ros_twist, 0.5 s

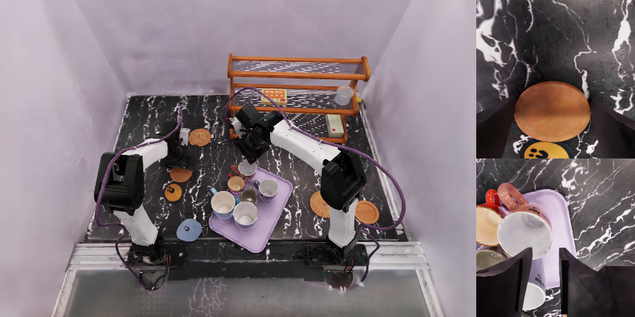R 317 -25 127, 26 28 -92, 72 -70 -1, 26. L 347 257 17, 37 -6 -93, -15 -99 0, 87. Camera -185 0 942, 52 3 -85, 0 -100 -3

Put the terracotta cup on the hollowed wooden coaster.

right_twist: {linear: {x: 0.000, y: 0.000, z: -0.082}, angular: {x: 0.00, y: 0.00, z: 0.00}}
right_gripper: {position: 0.026}
left_twist: {linear: {x: 0.013, y: -0.004, z: 0.003}, angular: {x: 0.00, y: 0.00, z: 0.00}}
left_gripper: {position: 0.081}
